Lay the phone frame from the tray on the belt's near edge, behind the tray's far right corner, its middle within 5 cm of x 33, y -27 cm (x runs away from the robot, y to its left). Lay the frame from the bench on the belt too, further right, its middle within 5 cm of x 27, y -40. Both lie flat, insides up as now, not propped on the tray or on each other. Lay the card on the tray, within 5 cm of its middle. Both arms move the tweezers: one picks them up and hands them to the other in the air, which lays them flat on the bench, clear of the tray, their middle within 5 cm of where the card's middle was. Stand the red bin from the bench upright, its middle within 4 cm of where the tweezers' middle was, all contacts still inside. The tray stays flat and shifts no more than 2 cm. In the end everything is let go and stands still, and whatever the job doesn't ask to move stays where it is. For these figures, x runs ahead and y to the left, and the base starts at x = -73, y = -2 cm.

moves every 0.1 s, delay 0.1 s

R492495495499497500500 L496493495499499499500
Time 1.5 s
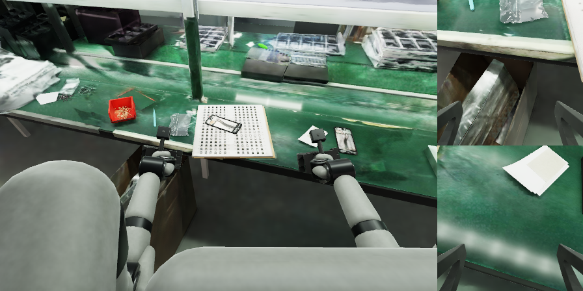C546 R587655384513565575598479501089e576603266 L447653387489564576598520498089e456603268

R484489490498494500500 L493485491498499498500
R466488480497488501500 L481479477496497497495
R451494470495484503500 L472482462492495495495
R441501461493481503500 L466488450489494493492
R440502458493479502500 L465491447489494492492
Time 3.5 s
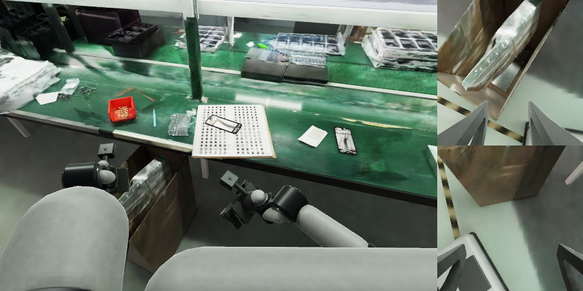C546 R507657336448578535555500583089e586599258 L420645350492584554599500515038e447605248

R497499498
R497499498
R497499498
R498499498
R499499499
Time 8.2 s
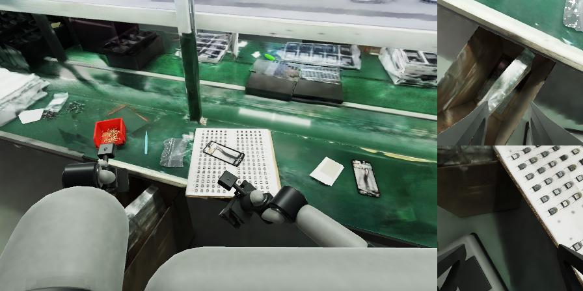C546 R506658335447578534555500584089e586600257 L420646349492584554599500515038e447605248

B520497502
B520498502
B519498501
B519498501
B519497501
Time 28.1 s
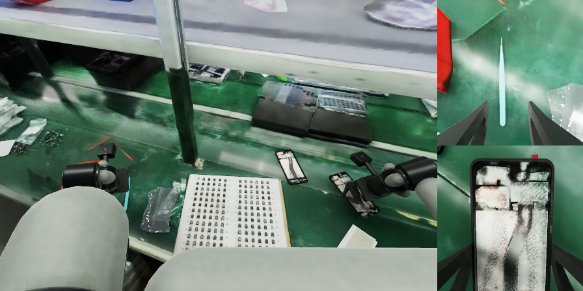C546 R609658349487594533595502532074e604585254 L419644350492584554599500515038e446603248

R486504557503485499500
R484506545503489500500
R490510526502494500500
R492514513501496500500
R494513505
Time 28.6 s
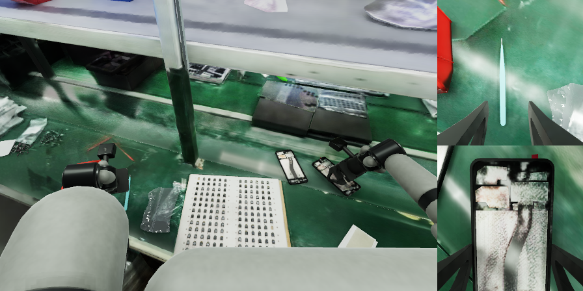C546 R604663369482593532587499550074e599580275 L419644350492584554599500515038e446603248

R496510503
R496505504
R497503504
R498500504501499500516
R499498504501499499516
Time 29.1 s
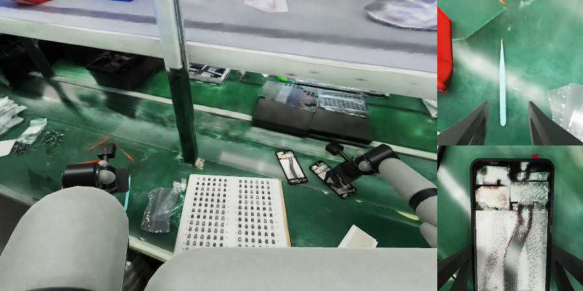C546 R603667368482593532586500550076e596581277 L419644350492584554599500515038e446603248

R499498504501499499511
R499499503
R499499503
R499499502
hold
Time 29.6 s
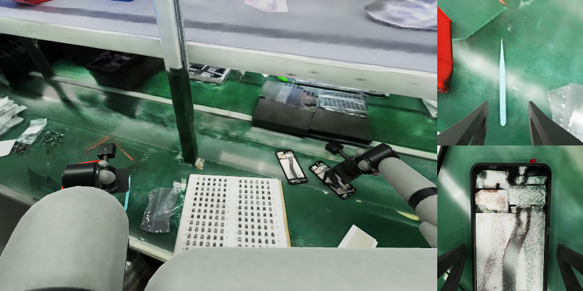C546 R603667369482593532586499551088e596581277 L419644350492584554599500515038e446603248

hold
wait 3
R500490499
R500479499500499500500
R499474483500488502500
R500476466499478503500
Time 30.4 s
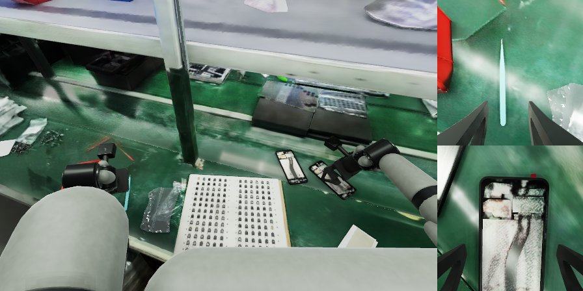C546 R601661370480592533584498555088e599579275 L419644350492584554599500515038e446603248

R501489449498470503500
R500497445497468503500
R498500445497468504500
R497498448498468505500
R497499449499468505500
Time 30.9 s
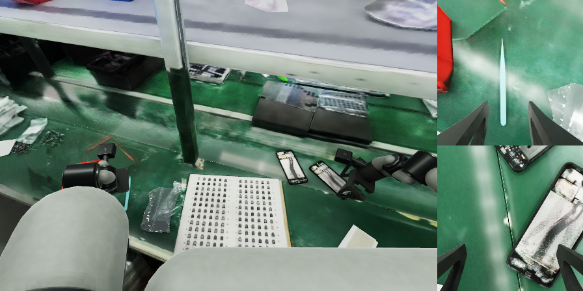C546 R599654350461590517544502590088e614569261 L419644350492584554599500515038e446603248

R499499451499468504500
R498500452499467503500
R498502452500467503500
R501504452499468503500
R501506452499469504500
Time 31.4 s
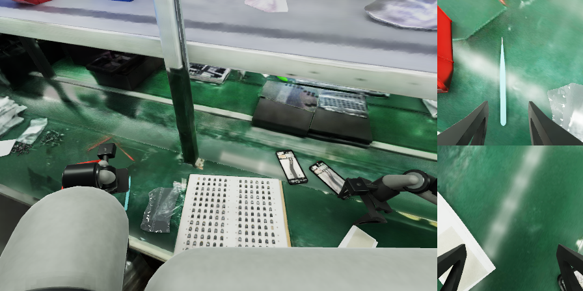C546 R595654327450586491485502599088e618563255 L419644350492584554599500515038e446603248

R499507455500469504500
R499508457500470503500e498505501
R497509465499476503500e496506502
R498509472499481503500
R499508487501488502500
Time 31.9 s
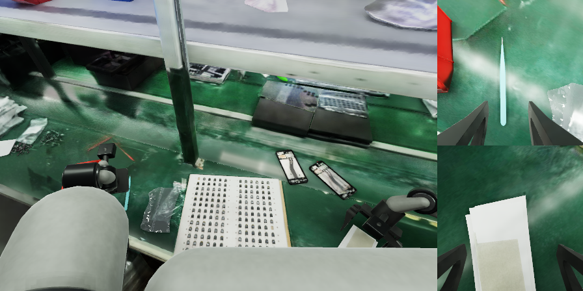C546 R594658305456584467439500579088e617566254 L419644350492584554599500515038e446603248

R499509492500493501500
R499505498
R500501501
R501499502
R502499501
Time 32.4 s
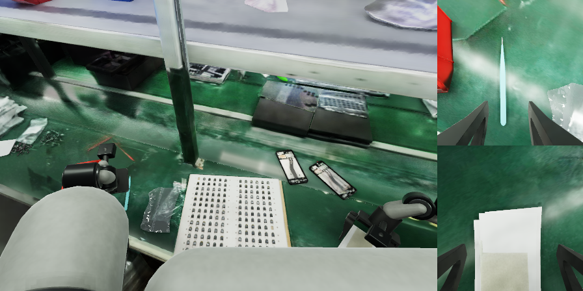C546 R593660302458583463432499574088e615569255 L419644350492584554599500515038e446603248

hold
R502499501
hold
R498504496
R495509490501499500500
R494514491
R495515493
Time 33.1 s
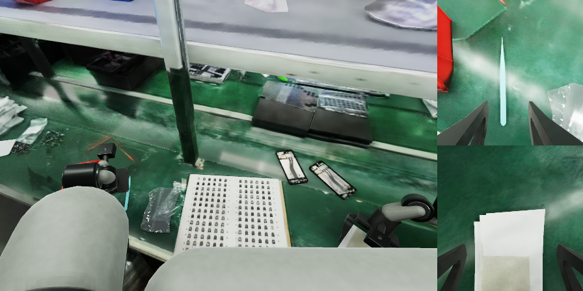C546 R593662300459583463431499572088e615570254 L419644350492584554599500515038e446603248

R498511499
R498508500
R499506500
R499504501
R500502501500500500495
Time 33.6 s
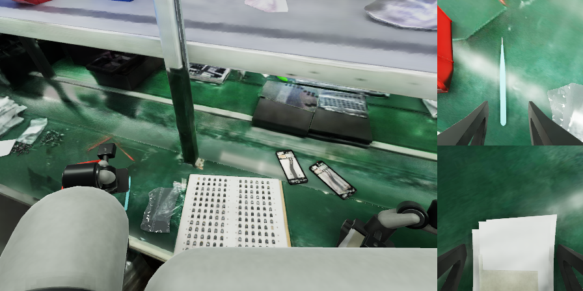C546 R592667298459583462431499572088e613573254 L419644350492584554599500515038e446603248

R500502501500500500495
R501501502500500499492
R500501502500500500492
R500501502501501500492
R499501502501501500492
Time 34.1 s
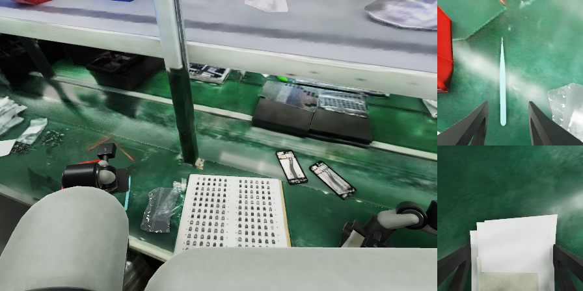C546 R592667298460583461430500572077e613574254 L419644350492584554599500515038e446603248

R499501503501501500492
R499500503501501500492
R499493503501501500495
R499485502500501500495
R501479499500501500506
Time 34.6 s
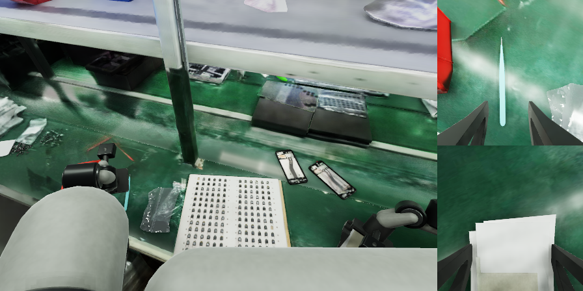C546 R591666299460583462430499572075e613573254 L419644350492584554599500515038e446603248

R502477497
R500483495
R500489494
R499496495
R497500495
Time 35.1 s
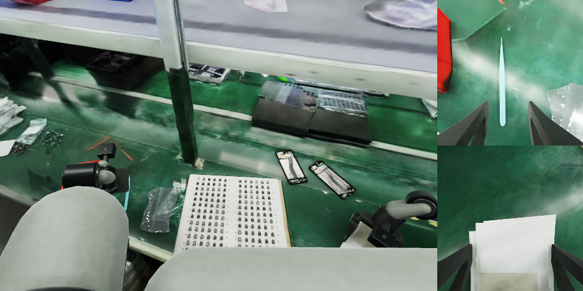C546 R593657300460584464431498572075e618564253 L419644350492584554599500515038e446603248

R497502496
R497502496
R497501496
R497501496
R498501497
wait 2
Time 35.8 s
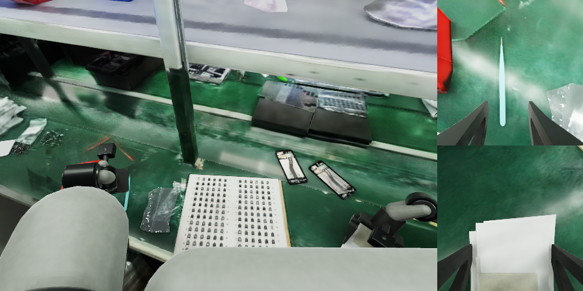C546 R592657299460584463431499572075e618564253 L419644350492584554599500515038e446603248

hold
R492492501 L497507498
R485485503 L494515495
R466482509500501500500 L492524491
R453485513 L492528489
R437487516501502500500 L494522493
R433490520 L496515496
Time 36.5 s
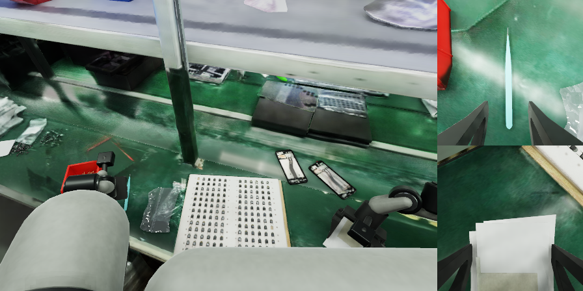C546 R573651303458583464434500575075e618563253 L415653347491584554599500516038e446603246

R431494519501502500500 L499507499
R430497520501502500500 L501504499
R429498521502502501500 L501503499
R429499522502502501500 L501503499
R429500522502502501500e465532523 L501502499
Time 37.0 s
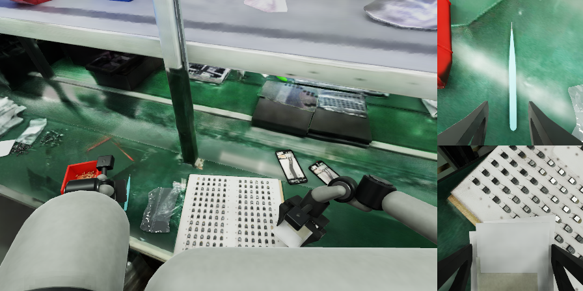C546 R543651310457583465438501578075e609576256 L415654347491584554599500515038e446603245

R428501523502502501500e462527528
R434505526502503500500
R435507526502503500500
R446510518502502500500
R458511513e469508521
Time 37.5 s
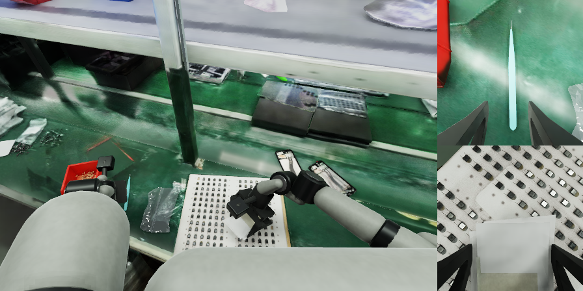C546 R506656318454582467441499581075e590591267 L415654347492584554599500515038e446603245

R478513512e482501517
R492514511
R498511508
R500509505
R499504505
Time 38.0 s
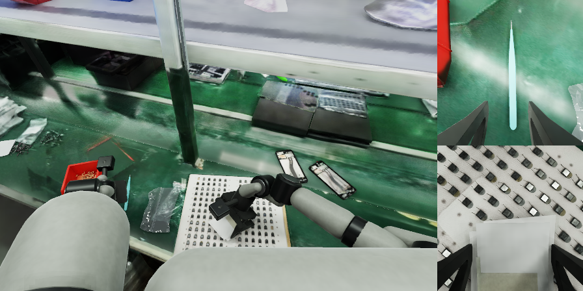C546 R501662320455583467442500581075e583593271 L415654347492584554599500515038e446603245

R500504504
R501502504501500500515
R501500504501500500515
R501499504501500500511
R501499504
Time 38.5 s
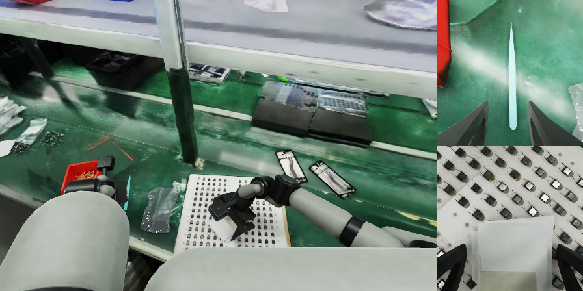C546 R501663320455583467442500581088e582593271 L415654347492584554599500515038e446603245

R501500504
R500500504
R500500502
hold
hold
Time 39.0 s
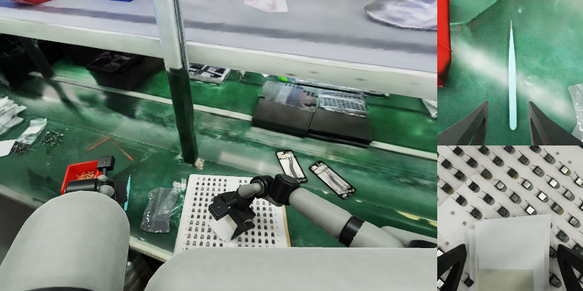C546 R501663321454583468442500581088e582593271 L415654347492584554599500515038e446603244

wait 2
R500489501 L501505500505499500495
R501479500 L501509500509499501495
R505463511498506503495 L502517496513499501492
R514457521496512506495 L502521495515499502492
R524459537495520509492 L503520494512498501494
R526465541494523511492e518490499 L502517495508498500500
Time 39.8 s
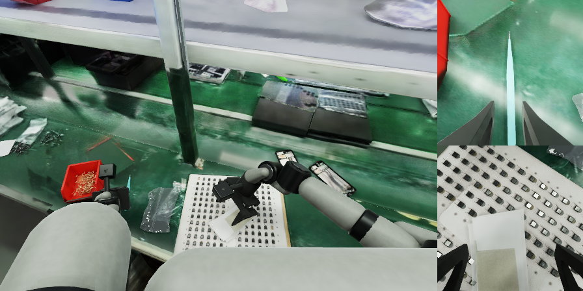C546 R503648329445579473452496588083e586591271 L415659348489571569599501515026e451605238

R522477533493520510492e513493499 L502512499505499500500
R517484526494516508492 L501511500
R511489519496511506492 L500508500
R507495511497508504492 L501506501
R501500501497504502492 L501502502
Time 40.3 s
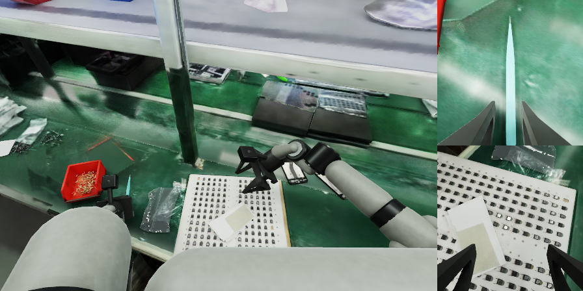C546 R513637344429569486478497598068e591589270 L416666346488568573599500516025e454606236

R500502499498502501492 L501502501
R499501499499501501492 L500501502501500500495
R499500499499501501492 L500501502500499500495
R499501498499501501492 L501500502500500500492
R499500498499500501492 L501500502501500499492
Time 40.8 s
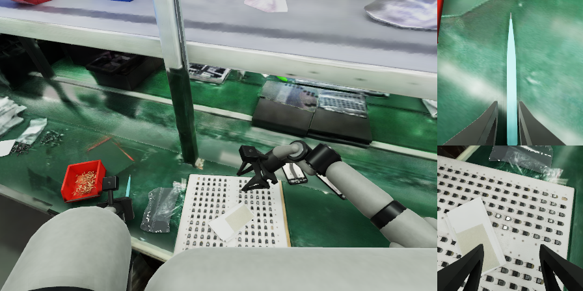C546 R514637344428568487481498598053e591589270 L416667346488568573599500516019e454606236

R499501499499500500492 L500500502501499500492
R500500500499500500492 L500501501500499499495
R500500500500500500493 L501501501500499499495
L501501501500500500495
L501501500500500500495
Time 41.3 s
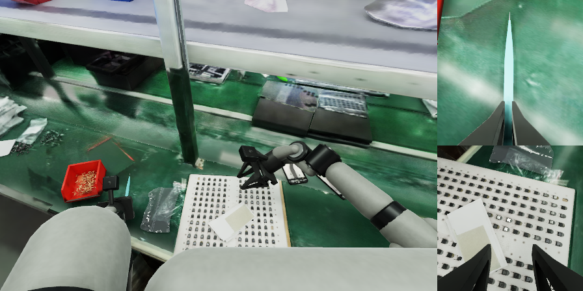C546 R513637344427567487481499598039e591589270 L415667346488567573599500516006e454607237

L501500500500500500495
L501491500500500500495
L501481500500500500506
L499463501
L496453499
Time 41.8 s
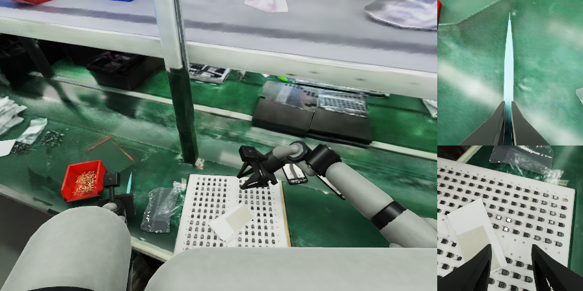C546 R513637344427567487481499598038e591589270 L418663347490568573599499515006e454606236

L494456498
L497463499
L497476497
L496481498
L497490498
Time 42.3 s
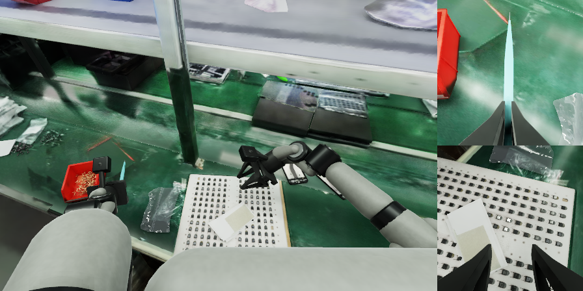C546 R513637344427567487481499598038e591589270 L417646348489567573599499515006e453606235

L497494498
L496497498
L496496498
L496496498
L496497498
L498498499
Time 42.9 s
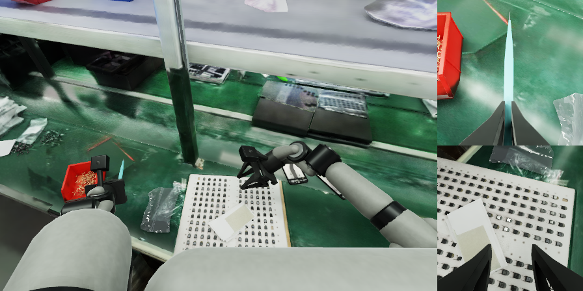C546 R513637344427567487481499598038e591589270 L416644347489567573599500515006e453606234

hold
hold
hold
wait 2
L508497499500504500500
L515494498500509500500
